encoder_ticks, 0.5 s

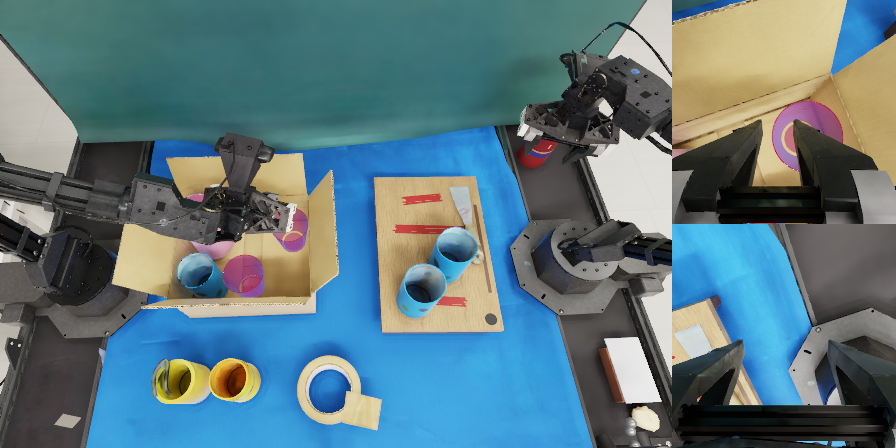R joints -64 -38 44 -4 81 46, 163 -410 183, 9 -3 -100, -34 -94 0, 59. L joints -4 -4 30 46 58 -98, 99 113 164, 60 -26 -76, -35 -94 5, 22. Camera -283 -5 817, 45 -1 -89, -4 -100 -1
1320,1615,2545,2002,2964,2573,59,2003,1999,2389,2569,2713,937,22

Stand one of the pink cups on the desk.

1320,1615,2545,2002,2964,2573,60,2006,2016,2394,2576,2715,938,26
